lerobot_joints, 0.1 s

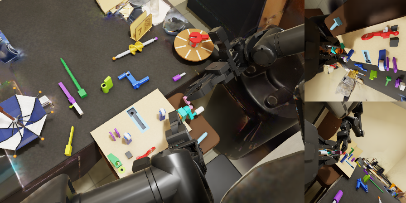R joints 127 -133 -75 -66 -95 -6 74, 346 -106 90, -8 100 -4, 65 2 -76, 14. L joints -52 34 -101 -134 -150 -71 -34, 318 -42 70, 61 -45 -66, 74 1 67, 23. Camera 134 182 787, 35 -24 -91, -58 -82 0
{"right_j1.pos": 126.8, "right_j2.pos": -133.2, "right_j3.pos": -74.9, "right_j4.pos": -65.7, "right_j5.pos": -94.8, "right_j6.pos": -5.6, "right_j7.pos": 74.4, "right_grip.pos": 15, "left_j1.pos": -52.3, "left_j2.pos": 33.9, "left_j3.pos": -101.0, "left_j4.pos": -134.3, "left_j5.pos": -150.3, "left_j6.pos": -70.7, "left_j7.pos": -34.3, "left_grip.pos": 25}

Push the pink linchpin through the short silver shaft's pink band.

{"right_j1.pos": 127.1, "right_j2.pos": -133.4, "right_j3.pos": -75.0, "right_j4.pos": -65.3, "right_j5.pos": -95.0, "right_j6.pos": -5.6, "right_j7.pos": 74.8, "right_grip.pos": 0, "left_j1.pos": -52.3, "left_j2.pos": 33.9, "left_j3.pos": -101.0, "left_j4.pos": -134.3, "left_j5.pos": -150.3, "left_j6.pos": -70.7, "left_j7.pos": -34.3, "left_grip.pos": 0}
